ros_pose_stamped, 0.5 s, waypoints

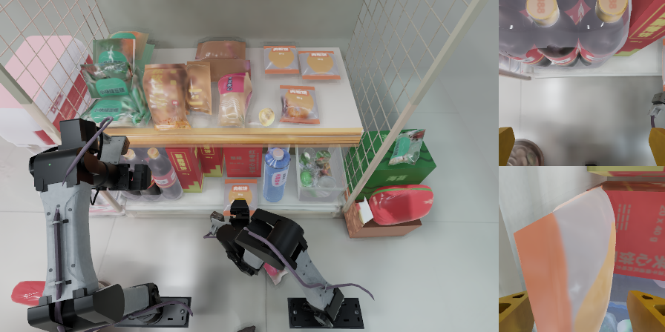R 329 1 150, 98 -4 -21, 21 2 98, 61. L 275 291 430, 45 -1 -90, 0 -100 2, 94. Camera -97 -38 1048, 55 1 -83, 1 -100 -1
right_pose: {position: {x: 0.3291, y: 0.0008, z: 0.1497}, orientation: {x: 0.554, y: 0.548, z: 0.428, w: 0.458}}
right_gripper: {position: 0.0607}
left_pose: {position: {x: 0.2750, y: 0.2906, z: 0.4304}, orientation: {x: 0.973, y: 0.002, z: 0.229, w: 0.008}}
left_gripper: {position: 0.0940}

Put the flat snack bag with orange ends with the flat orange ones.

right_pose: {position: {x: 0.3331, y: 0.0027, z: 0.1476}, orientation: {x: 0.548, y: 0.557, z: 0.431, w: 0.451}}
right_gripper: {position: 0.0603}
left_pose: {position: {x: 0.2751, y: 0.2906, z: 0.4306}, orientation: {x: 0.973, y: 0.002, z: 0.229, w: 0.008}}
